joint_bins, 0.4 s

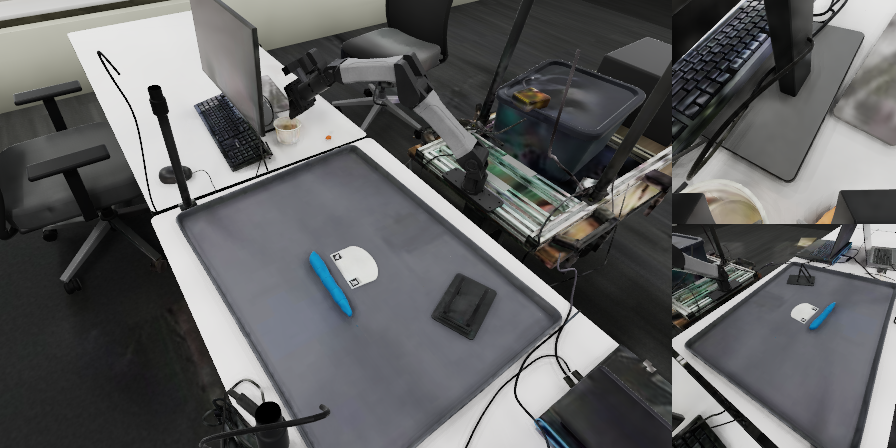R joints -63 144 129 -25 -5 3, 311 -563 55, 43 -63 -65, -86 -49 -9, 25. Camera 861 540 799, -38 -57 -73, -84 54 2

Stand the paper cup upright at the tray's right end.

128 128 128 128 128 128 85
